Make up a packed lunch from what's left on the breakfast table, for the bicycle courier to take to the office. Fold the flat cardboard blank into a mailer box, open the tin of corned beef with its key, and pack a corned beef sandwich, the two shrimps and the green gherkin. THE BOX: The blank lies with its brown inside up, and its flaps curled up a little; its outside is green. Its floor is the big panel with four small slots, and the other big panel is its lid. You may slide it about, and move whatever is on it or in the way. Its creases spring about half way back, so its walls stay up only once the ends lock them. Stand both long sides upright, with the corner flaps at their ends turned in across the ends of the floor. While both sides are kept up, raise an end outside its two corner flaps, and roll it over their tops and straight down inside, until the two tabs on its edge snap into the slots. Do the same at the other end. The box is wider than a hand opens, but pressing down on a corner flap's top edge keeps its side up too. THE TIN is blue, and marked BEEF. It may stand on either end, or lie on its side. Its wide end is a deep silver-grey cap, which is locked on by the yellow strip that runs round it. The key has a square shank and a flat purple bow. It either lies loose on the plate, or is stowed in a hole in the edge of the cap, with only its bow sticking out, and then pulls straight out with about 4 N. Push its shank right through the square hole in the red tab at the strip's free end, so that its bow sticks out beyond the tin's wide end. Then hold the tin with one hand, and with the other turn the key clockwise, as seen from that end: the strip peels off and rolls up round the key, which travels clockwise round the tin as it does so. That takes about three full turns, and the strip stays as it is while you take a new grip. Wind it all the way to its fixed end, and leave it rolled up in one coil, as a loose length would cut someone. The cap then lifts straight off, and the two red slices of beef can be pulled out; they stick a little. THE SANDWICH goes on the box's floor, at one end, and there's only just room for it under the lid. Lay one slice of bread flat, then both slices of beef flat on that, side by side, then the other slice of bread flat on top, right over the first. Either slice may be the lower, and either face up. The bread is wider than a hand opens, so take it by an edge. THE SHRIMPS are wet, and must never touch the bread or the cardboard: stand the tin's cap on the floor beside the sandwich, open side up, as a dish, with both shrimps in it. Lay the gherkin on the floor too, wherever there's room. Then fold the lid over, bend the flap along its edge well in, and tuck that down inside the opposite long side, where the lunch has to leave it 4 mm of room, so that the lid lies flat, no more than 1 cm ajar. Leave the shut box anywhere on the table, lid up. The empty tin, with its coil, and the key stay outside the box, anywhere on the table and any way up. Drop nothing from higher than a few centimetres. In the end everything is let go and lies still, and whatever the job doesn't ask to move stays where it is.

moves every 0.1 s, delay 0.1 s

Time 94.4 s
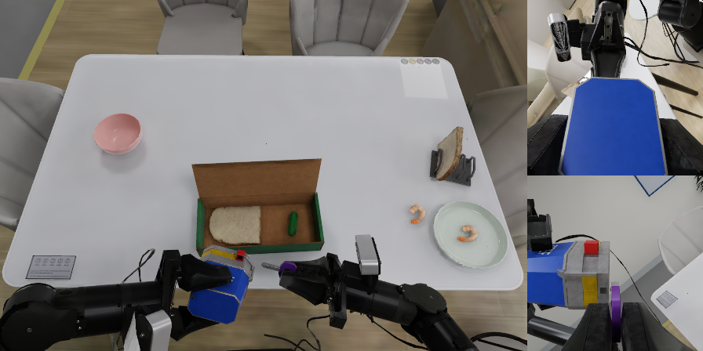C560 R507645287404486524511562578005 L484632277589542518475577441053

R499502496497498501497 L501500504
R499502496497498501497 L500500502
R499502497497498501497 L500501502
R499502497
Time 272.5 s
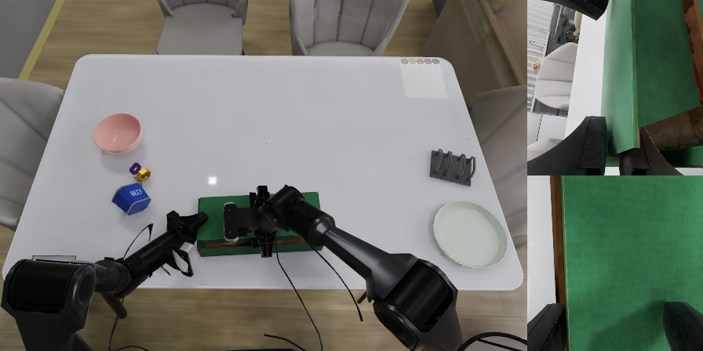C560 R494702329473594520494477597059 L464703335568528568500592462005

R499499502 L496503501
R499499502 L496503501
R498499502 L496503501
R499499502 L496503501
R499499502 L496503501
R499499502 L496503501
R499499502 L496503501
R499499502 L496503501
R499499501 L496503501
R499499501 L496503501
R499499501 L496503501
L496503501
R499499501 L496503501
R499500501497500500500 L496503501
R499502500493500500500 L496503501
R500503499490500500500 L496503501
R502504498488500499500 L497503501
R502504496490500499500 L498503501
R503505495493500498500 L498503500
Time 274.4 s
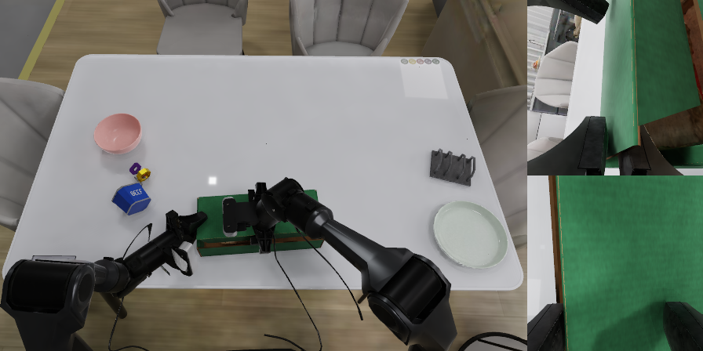C560 R493702331472595514494483598059 L464703336567528568501592461005

R503505495495500498500 L500501499
R503505494495501499500 L502500498500501501500
R503505494495501499500 L492500498
R503506495495501498500 L483500498
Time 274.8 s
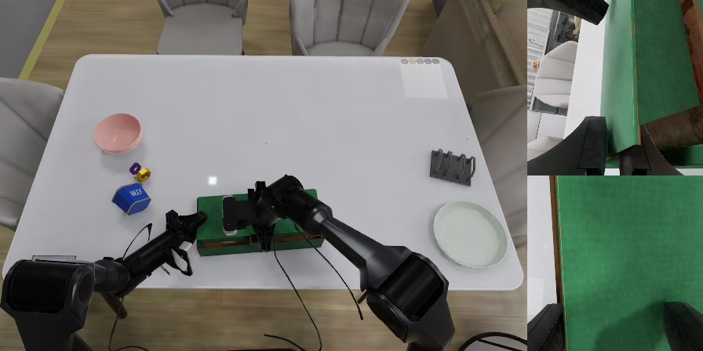C560 R493701331472595513493485599059 L464703336568528568501592461005

R503505495496501498500 L477500497
R506505495496501498500 L472500498499499501500
R508505492497501497505 L474499499
R510505489497500496505 L476497501499496500500
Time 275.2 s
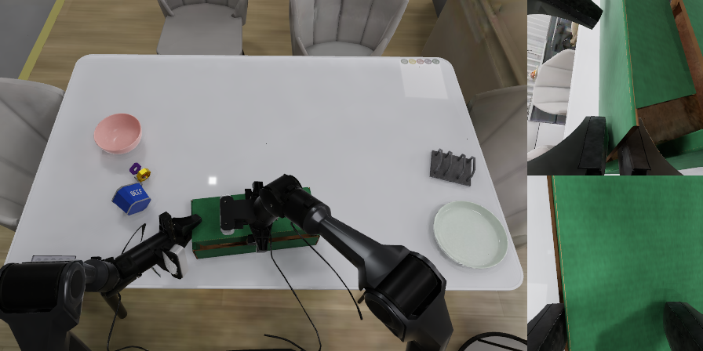C560 R491701330469594511494486599061 L460703334571529564498592461005

R510506487497500496510 L479493502496494501511
R510508484497499496508 L481489501494491501511
R509509482497499496511 L482487500490489503518
R509510480496499496508 L484484499488488503513
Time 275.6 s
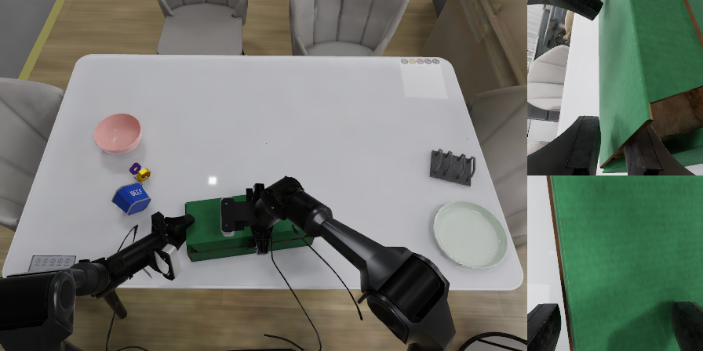C560 R491701329469595511495487599073 L457702332569534564497590456017

R508513481496499496500 L486483499488489503518
R508515484497499496500 L489482499489490502513
R509517485497499495500 L491482501492491502507
R508516486496499495500 L494484504497494501500
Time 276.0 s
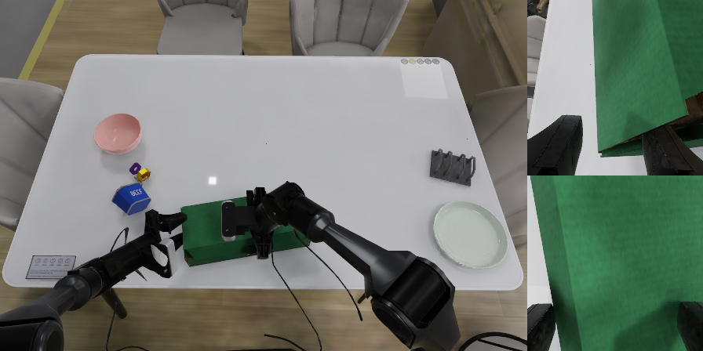C560 R492702326469594512496486599079 L452700329560549563498580440037

R506513487497499496500 L499478506500496499513
R504511489498498497500 L502473507501498497513
R504511489498498497500 L503471506500498497506
R503510489499498497500 L504470505500497497500
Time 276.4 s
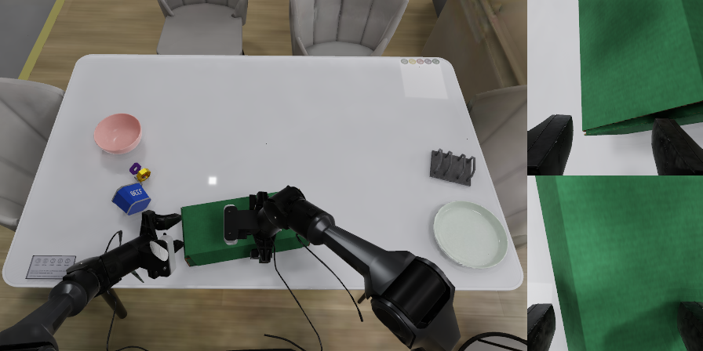C560 R493704325470595511497487599079 L450701327554559561498573432049

R503510489499498497500 L505469507503498497500
R503509489498498497500 L505472509505499496500
R503508490498498497500 L505474511507500496500
R504508490498498497500 L505475512508500496500
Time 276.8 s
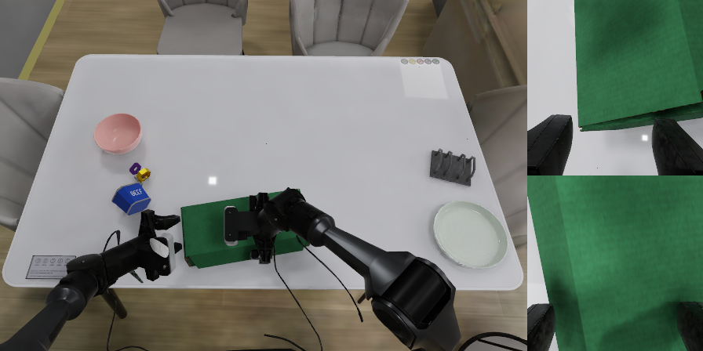C560 R493705325470595512497487599079 L449700326551563559499569428050

R503508489498498497500 L505474512508500496500
R503508489498498497500 L505474512508500496500
R503507490497498497500 L505479509506500496500
R503506491497498497500 L504487505504500496500
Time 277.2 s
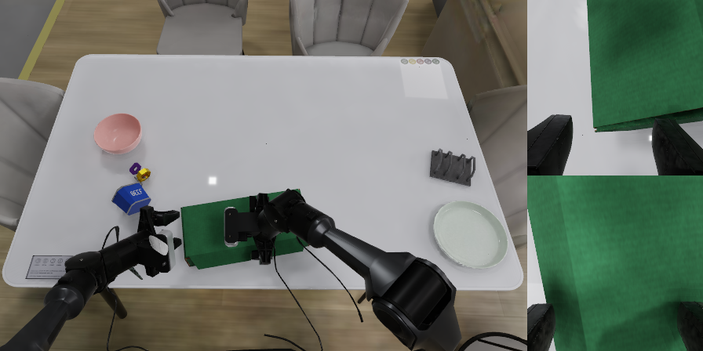C560 R493705325470595513496485599079 L450696328552560561499572431050

R503506492497499498500 L503493502502500497500
R502505493498499498500 L502496501
R502505494498499498500
R502505494497499498500
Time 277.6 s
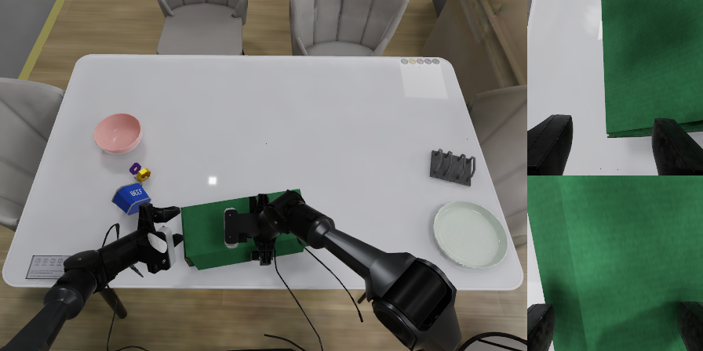C560 R493705325471595513496485599079 L451694329553557563502573432050

R502504494497499498500
R502504494497499498500
R502504494497499498500
R502504495
R502504495
R502504495
R502504495
R502504495
R502504495
R502504495
R502504495 L495501492504500499493
R502504495 L491501484508499498493
R502497494 L487503477510499497488
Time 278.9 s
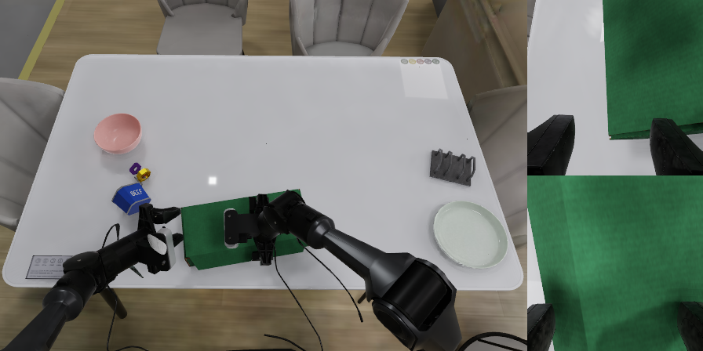C560 R493706325471595513495485599079 L451693328554555564501576435045

R502491493 L486504475510498497491
R501486491499499499500 L487504475510499497487
R500482493501498500500 L489504477510499497491
R499481498503498501500 L493503482507500497500
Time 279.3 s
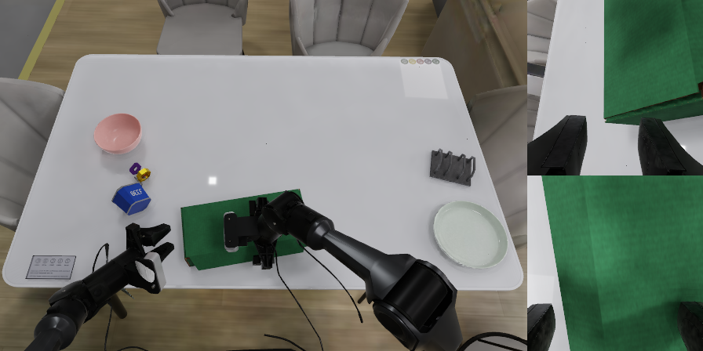C560 R494705321474596509493489599079 L446693320554545571504583444029

R497477502506497503500 L498501489504500497500
R496474505509496504500 L501501495501501497500
R495472506510496505500 L502502496499501497500
R493474510509497506500 L502503496498501496500
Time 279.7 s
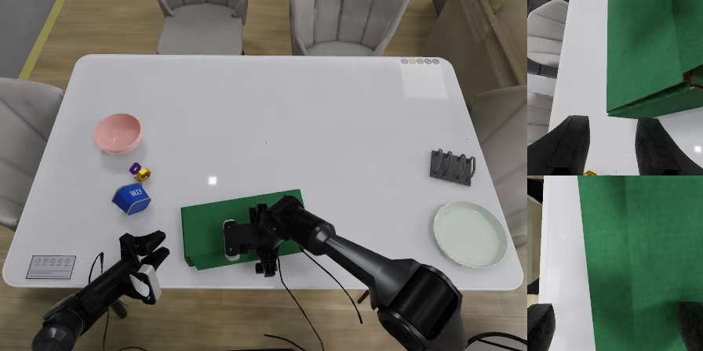C560 R495704317476597506489491599079 L444693318553541574504586450027

R493474511509497506500 L503504496498500496500
R493474511510497505500 L503504496498501497500
R493473510510497506500 L503504497498501497500
R493473510510496506500 L502503498
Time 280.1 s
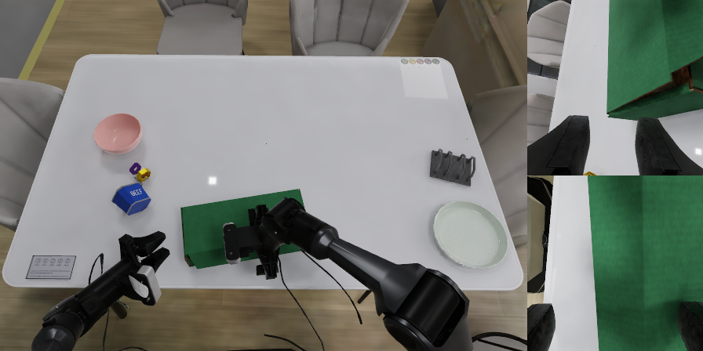C560 R495701315476597507486489598079 L444693317554540574505586450027

R493474511510497506500 L501503498
R493476512509498505500 L500502499
R493478514508499505500
R493480514508499506500
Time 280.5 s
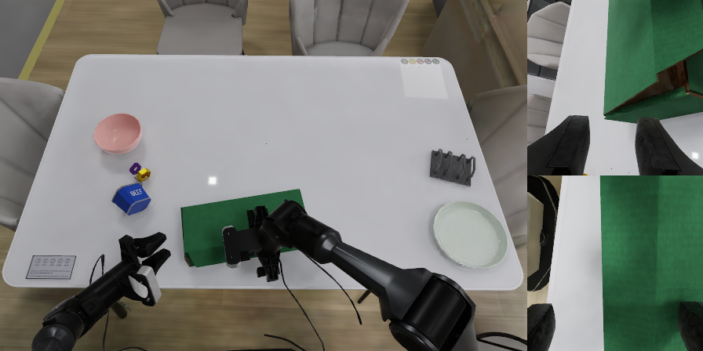C560 R495700314475596509483487598079 L445693317555539574507586449027

R493480515508500506500
R493480515508500506500
R492480515507500506500
R492482514507500505500
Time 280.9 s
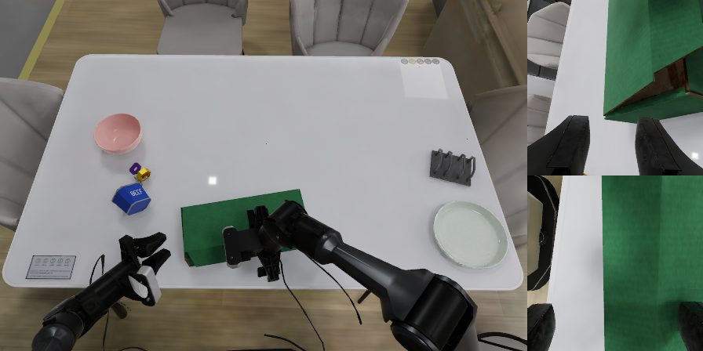C560 R495699314475596509483486597079 L445694317555539573507586449027

R493486512506500504500
R496492508504500503500
R498496504
R499498502
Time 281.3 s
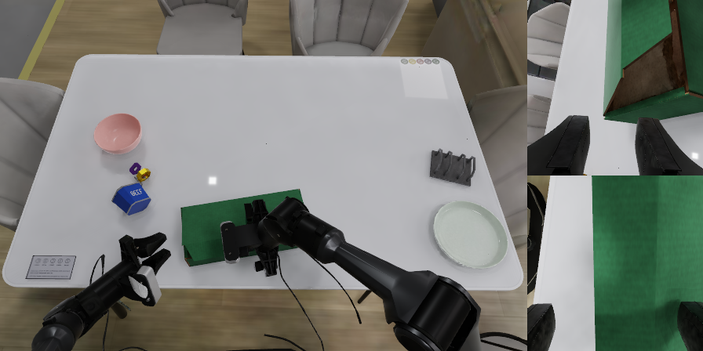C560 R493695317471595514483480597079 L445694317555540573507586449027

hold
hold
hold
L509505511504502500500
L518510522508504499500
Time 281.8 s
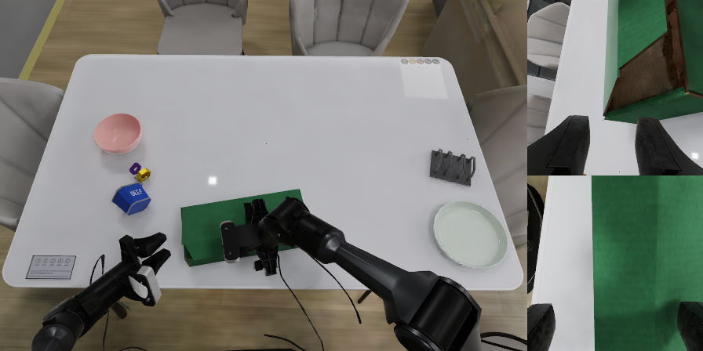C560 R493695317471594515483480596079 L445694317556539573506586449027

L517508524510504500500
L515505524508501500500
L516500524506500500500
L519499525505501500500
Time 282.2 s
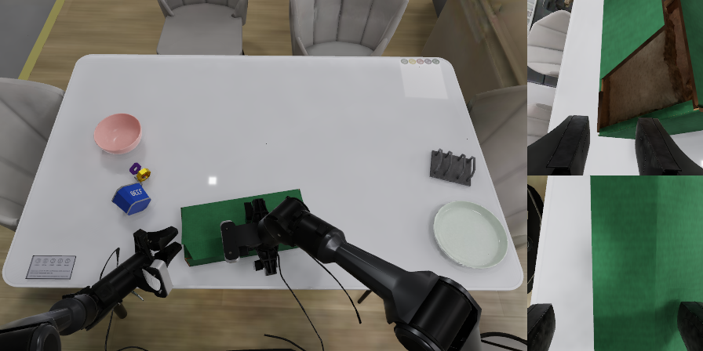C560 R493695317470594515483480596079 L450700323558536573506588452027

L519499525505501500500
L514496517505501500500
L509498508
R497493499 L505498502501502501486
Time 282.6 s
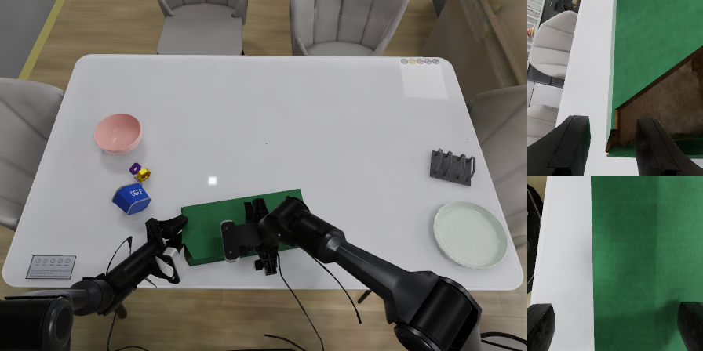C560 R493695317470594515483480596079 L454700330557533575507589455027

R493485498 L504497501500502501486
R492481497 L504495501501502501481
R493483495 L504493501501502500486
R495488493499500498500 L504494500
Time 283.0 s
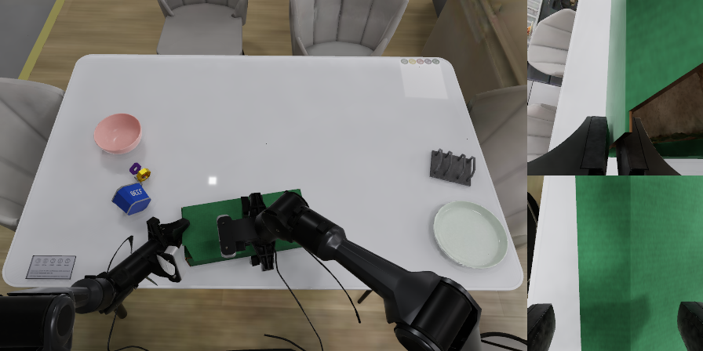C560 R491689319469594516484478596079 L454701331557534575507589455003

R495496496500500498483 L503498498
R494502499500500498483 L503498498
R494505501501500498491 L503499498
R494508502501500498484 L503499498
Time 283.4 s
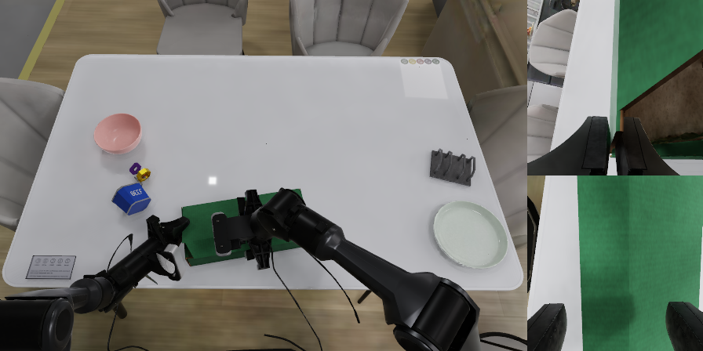C560 R489686319468593518484476596063 L454700331557534575507589455003

R493508503501500499484 L502499498
R491507504501500499493 L502499498
R492506503 L502499499
R495505501
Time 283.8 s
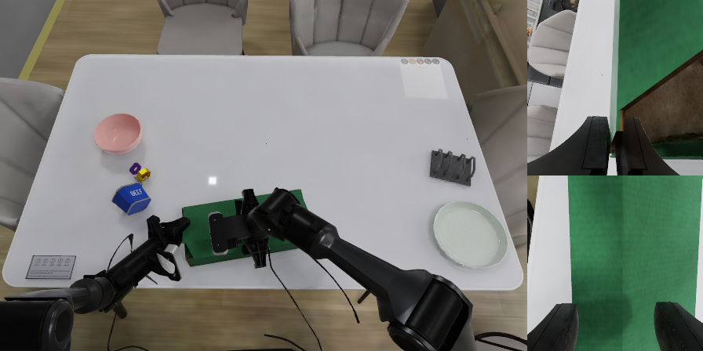C560 R488687320469593519483476595047 L455700331558534574507589454003

R497504500
R497503499
R497503499
R497504499
R498503500
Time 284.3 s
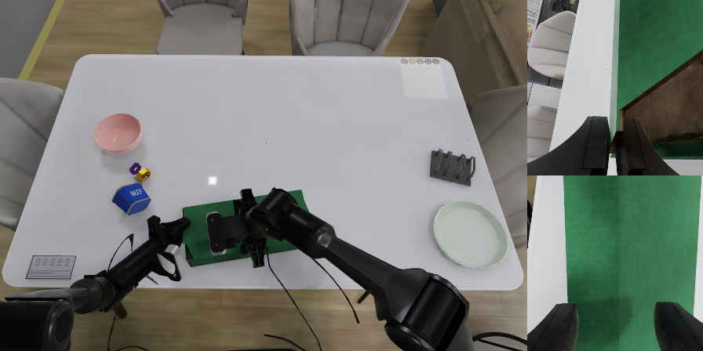C560 R487688320470593519483475595047 L455700331558534574506589454003

R499502500
hold
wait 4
R502507500
R503513501500501500500
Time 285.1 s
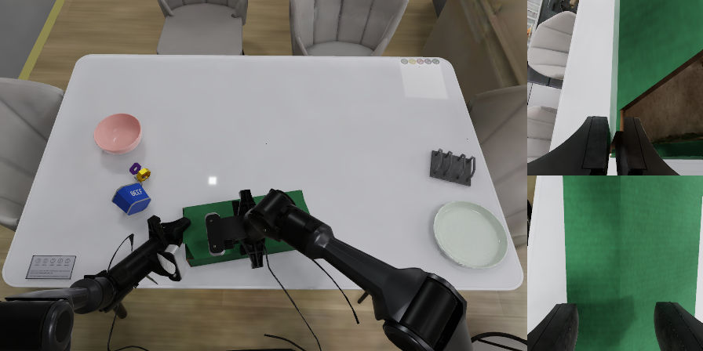C560 R486689320470593519483475595047 L455700331558534574506589454003

R503515502
R503514504
R502512505504501500500
R501513506508500501500
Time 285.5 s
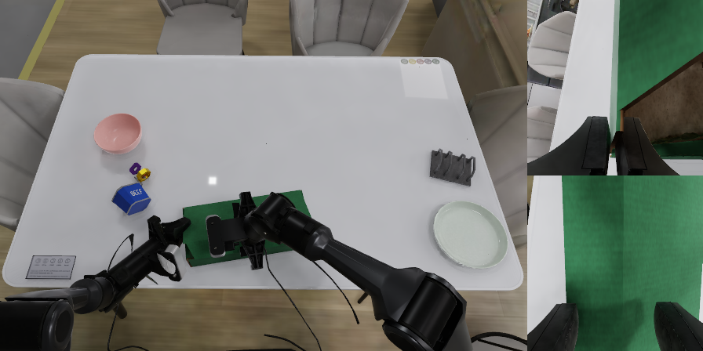C560 R486691320469593520484474595047 L455700331558534574506589454003

R501513508511500502500
R502511509513500502500
R501510510510500501500
R501510511508500500500
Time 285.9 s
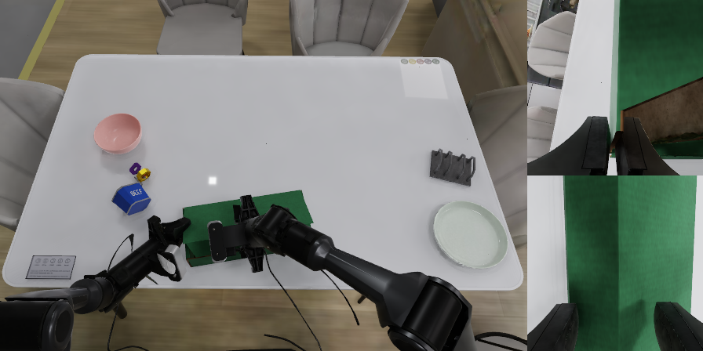C560 R486694322467589530485464592047 L455700331558534574506589454003

R501509509504500500500
R501508510500500499500
R501508512496500498500
R501509514494500498500
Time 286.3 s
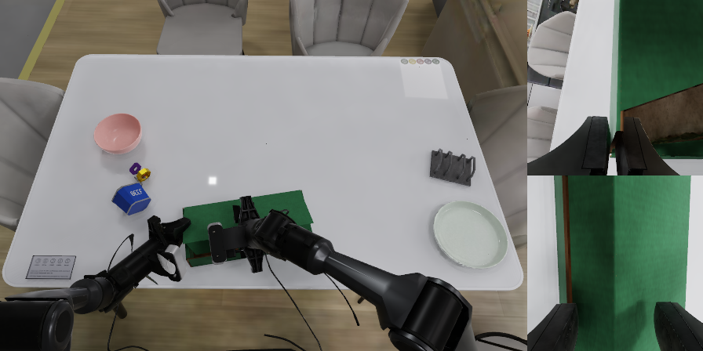C560 R486695323467589532485461591047 L455700331558534574506589454003

R502508513494500499500
R502506511492500498500
R503505510490501498500
R503505510488501498500
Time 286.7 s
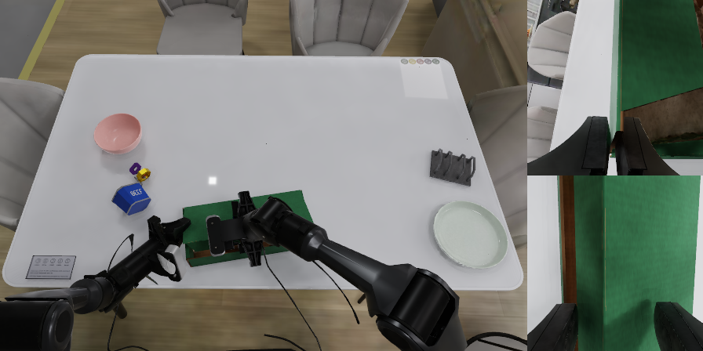C560 R485696324469592524483470594047 L455700331558534574506589454003

R503504510487501498500
R503503509492500499500
R504504508496500500500
R504504508
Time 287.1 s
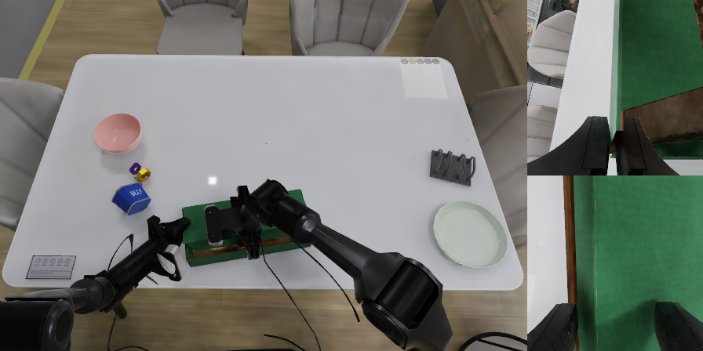C560 R485696325471595513483482597047 L455700331558534574506589454003

R504504508
R504504507
R504504507
R504504507
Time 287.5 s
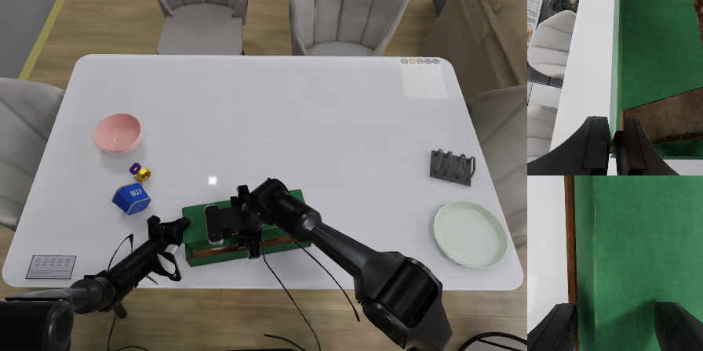C560 R485696325470595512482483597047 L455700331558534574506589454003

R504504507
R503504507
R504504507
R503504507
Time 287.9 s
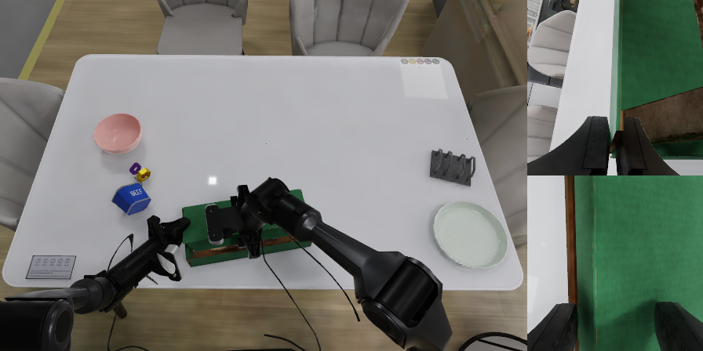C560 R485696325470595511482483597047 L455700331557534574507589454003

R503504507
R504504506
R504504506
R504504506
R504504506
R503504506
R503504506
R502502504
R501501503
R501501503
R501501503
R501501503 L500500500500500500514
R501501503 L500500500500500500514
R501501502 L499500500499500500510
R502500498 L494502503498497500500
R502499497 L493503504498496500500
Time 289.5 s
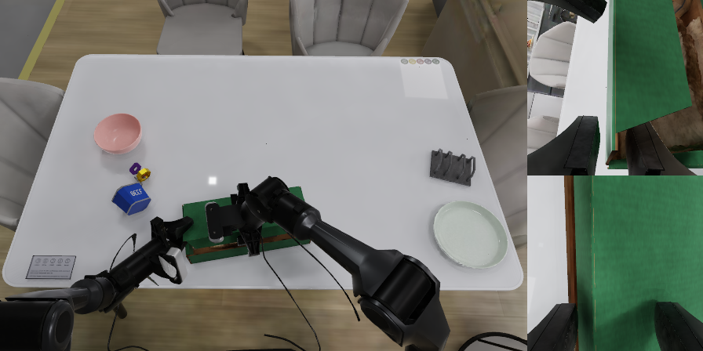C560 R485697327470594513483482597048 L457699330561533572504590456015

R501499496 L493503504498496500500
R501499497 L494503503498496500500
R501499497 L495502502498497500500
R501499497 L492499495
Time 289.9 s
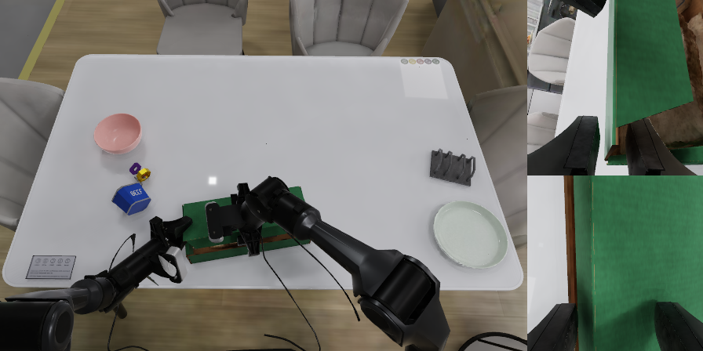C560 R485697327470594513483482597048 L456700330559534573505589455015

R501499497 L489495488
R501499497 L487493483
R501499497 L488494480
R501500497 L488494478498501501506
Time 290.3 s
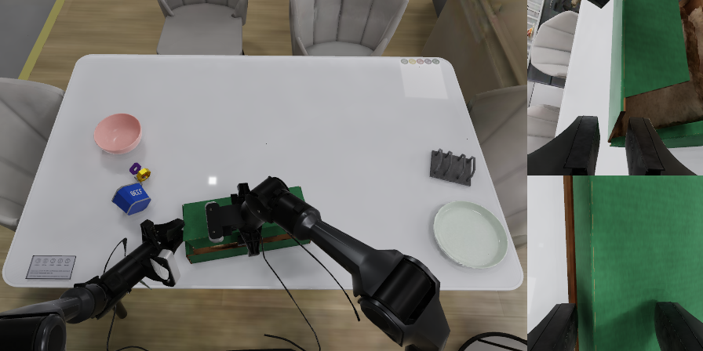C560 R485697327470595513483482597048 L452697327557534575506589455015

R501500497 L488495477497501501506
R501500497 L490497480496500500500
R500500498 L492499483495499500510
L493500486495499500510
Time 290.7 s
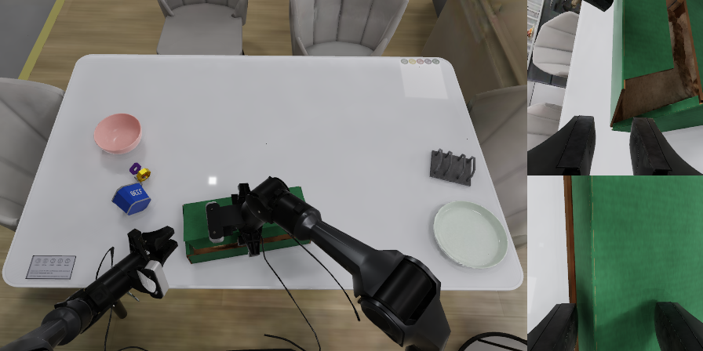C560 R485697327470595513484482597048 L448694321557534574506589455023

L493502489495498501505
L494503490495498500500
L494504492495498500500
L494504492495498500500
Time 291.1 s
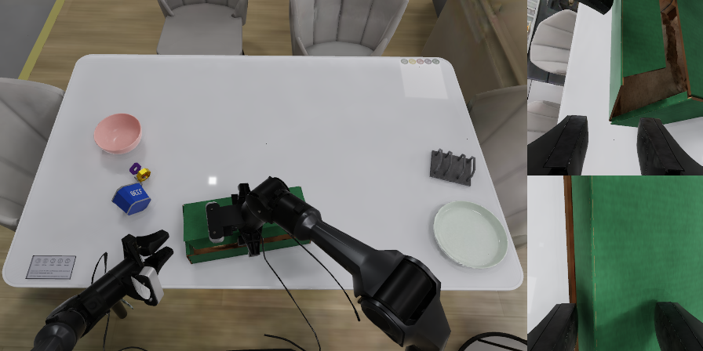C560 R485697327470595513484482597048 L446692317557536574505588453030

L494504493495498500500
L494505494495498500500
L495506497495497499500
L496506499496497499500
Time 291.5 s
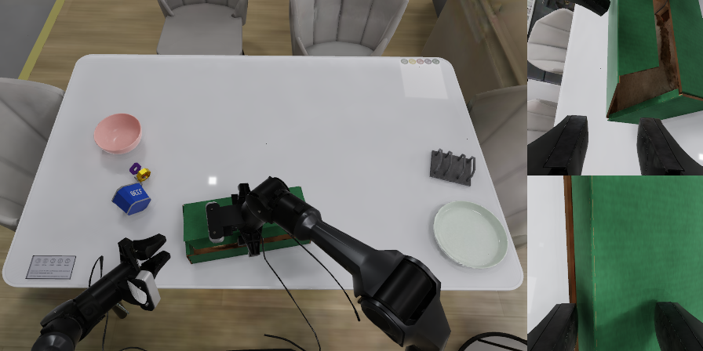C560 R485697327470595513484482597048 L445691315556538573505587451030

L496506501497497499500
L496507502497497499500
L496508502497498499500
L495507502497498499500
L496506502497498500500
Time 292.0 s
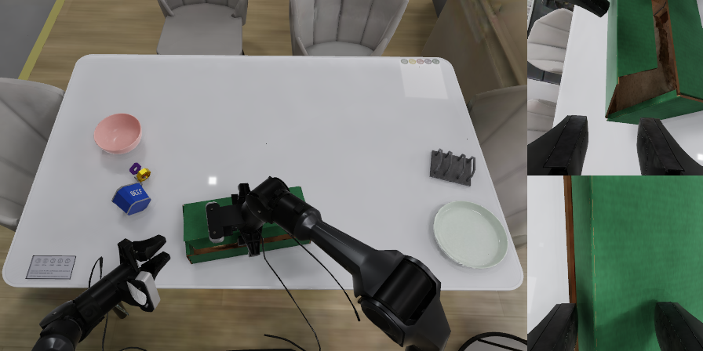C560 R485697327470595513484482597048 L445691314556538574505587451030

L498505501
L498504501
hold
hold
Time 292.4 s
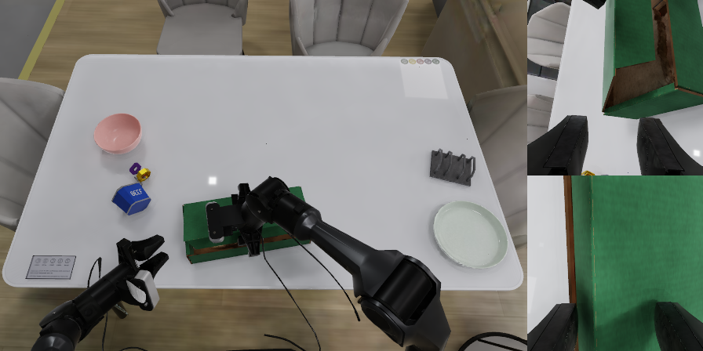C560 R485697327470595513484482597048 L444692315555540574506586449030

hold
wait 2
R500501500501500500500
R500503499503500500500
R501504499504500500500
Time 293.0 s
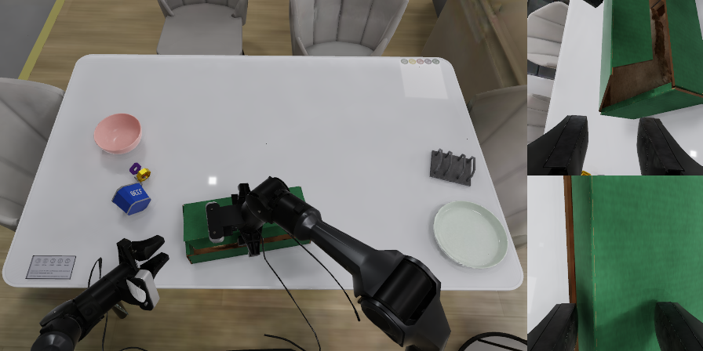C560 R485697327470595513484482597048 L444693315555540573506585448030

R500505500505500501500
R499505502506500502500
R498505503507501502500
R498505503507501502495
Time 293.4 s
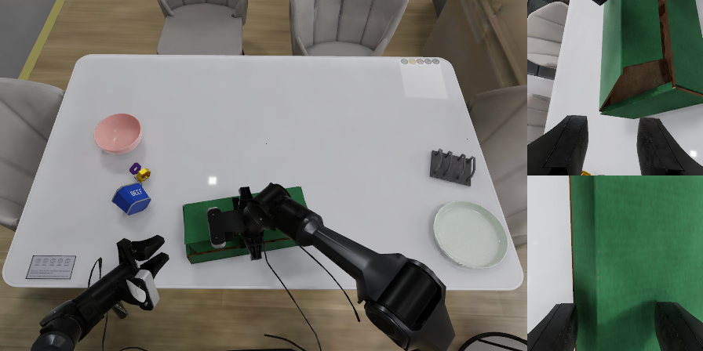C560 R486698326470594516483478596048 L444693315555540573506585448030

R498505503507501502495
R498504504505500501500
R498503504504500501500
R498502504
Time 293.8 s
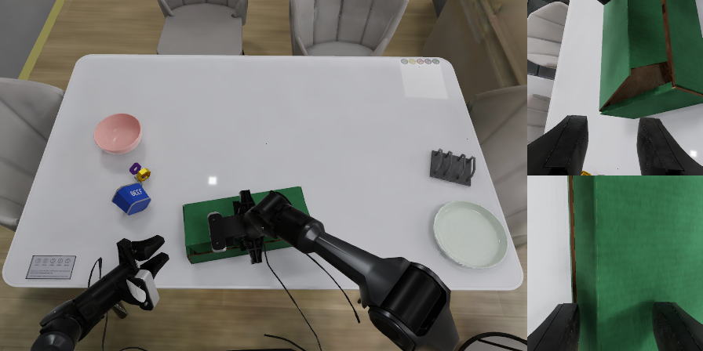C560 R486699325470593520483474595045 L444693315555540573506585448030

R498502504
R498502504
R498501504
R498501504
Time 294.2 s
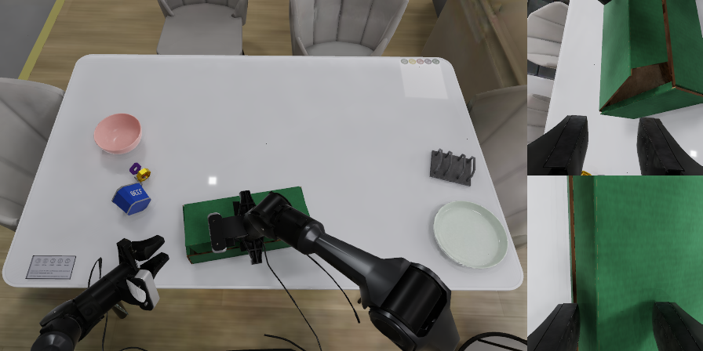C560 R486699325469593521483473595045 L444693315555540573506585448030

R498501504
R498500503
R498500502
R498500502
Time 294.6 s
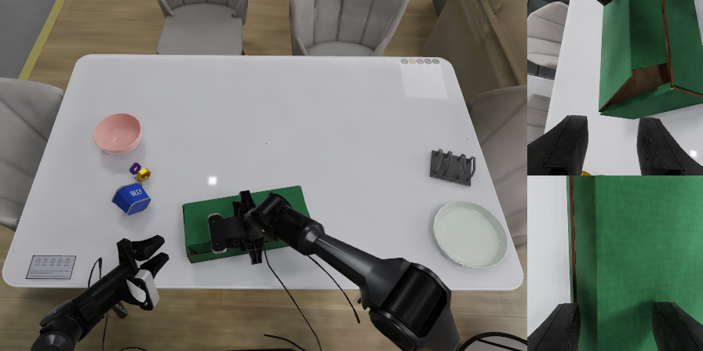C560 R486700326469593522483472594044 L444693315555540573506585448030

R499500502
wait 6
R499501500
R499503500
R500504500
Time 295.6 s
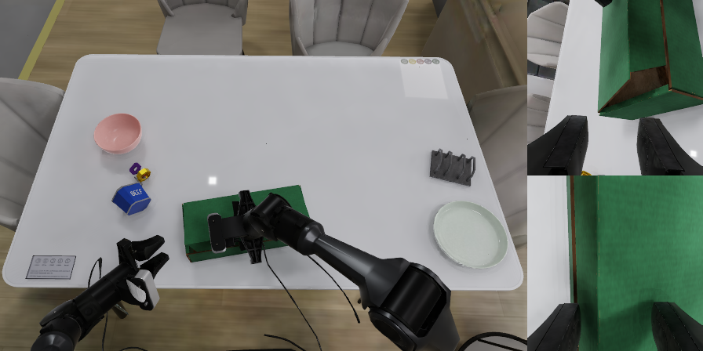C560 R485700326469592522483471594044 L444693315555540573506585448030

R500505499498500500500
R501506498496500499500
R501507497493500499500
R502509495489500498500
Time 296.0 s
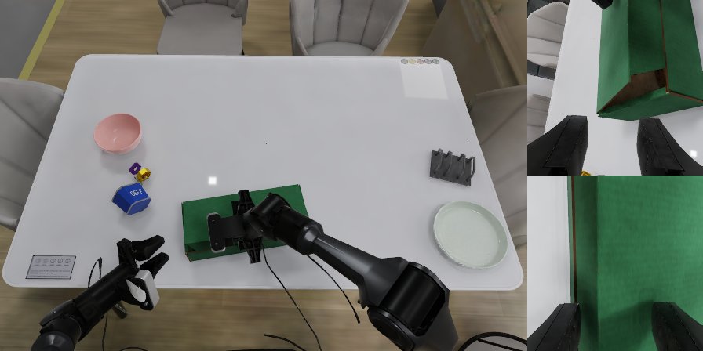C560 R485700327468592522483471594044 L444693315555540573506585448030

R504510492485500496500
R505513489484500496504
R506515486484500496500
R507518485487500496510
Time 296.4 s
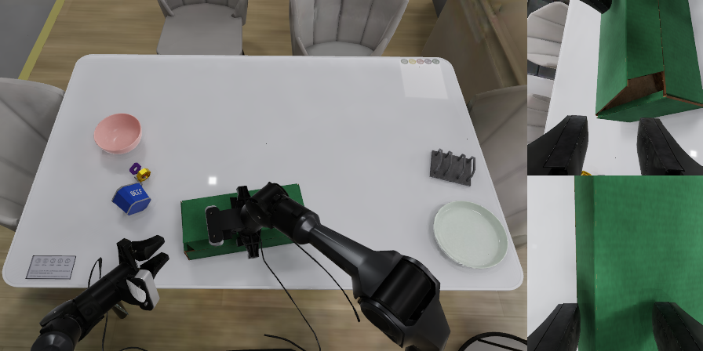C560 R484700327469594514483480596046 L444693315555540573506585448030

R507520485490500496508
R507511488494500497500
R506510489495500498509
R506512489495500498509
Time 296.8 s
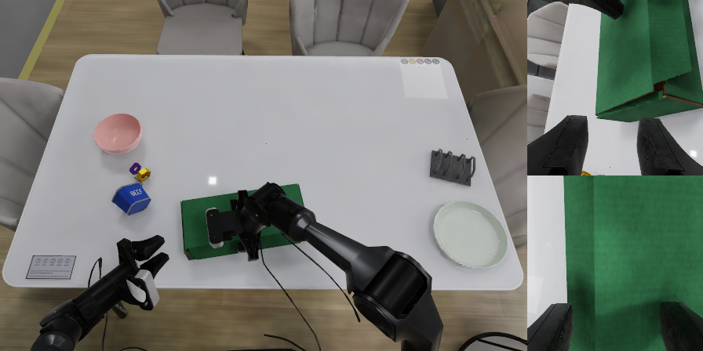C560 R484704326471595509483486597056 L444693315555540573506585448030

R506510489495500498500
R505508489495500498500
R506508489495500498500
R506508489495500498500
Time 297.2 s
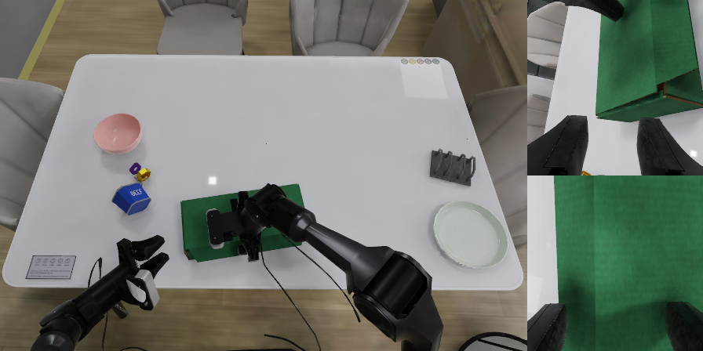C560 R484705326470595509483485597062 L444693315555540573506585448030

R506508489495500498500
R506507489494500498500
R506507489495500498500
R505506490495500497500
